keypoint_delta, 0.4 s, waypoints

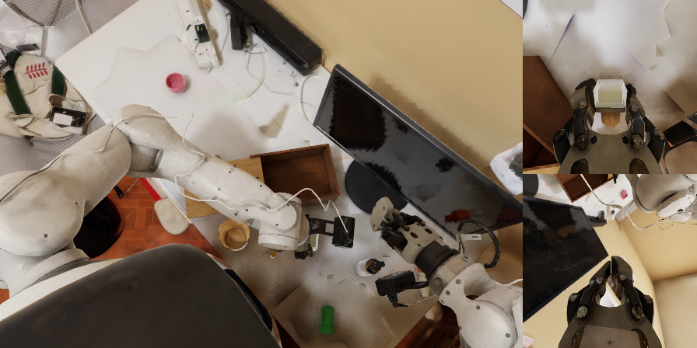R 205 709 139, -52 45 73, -81 -52 -26, 0. L 119 1023 116, 34 94 -5, -12 0 -99, 46. Camera 1041, 0 96 27, 100 0 0

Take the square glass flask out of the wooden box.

R500500500500500500500500500 L499506498506501545494501455
